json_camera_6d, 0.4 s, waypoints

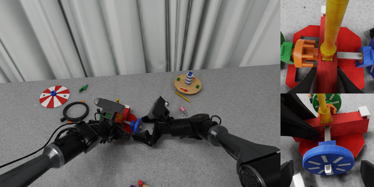R 2 123 717, -84 16 53, 36 -56 75, 84. L -83 118 715, 25 5 97, 93 27 -25, 22. Camera 654, 0 -66 -75
{"right": {"position": [0.002, 0.123, 0.717], "rotation": [-0.414, -0.813, -0.409, 0.361, -0.559, 0.746], "gripper": 0.084}, "left": {"position": [-0.083, 0.118, 0.715], "rotation": [0.274, -0.962, -0.017, 0.930, 0.269, -0.251], "gripper": 0.022}}

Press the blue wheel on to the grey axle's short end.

{"right": {"position": [0.057, 0.105, 0.632], "rotation": [-0.526, -0.642, -0.557, 0.253, -0.744, 0.618], "gripper": 0.085}, "left": {"position": [-0.083, 0.119, 0.716], "rotation": [0.273, -0.962, -0.015, 0.930, 0.268, -0.251], "gripper": 0.000}}
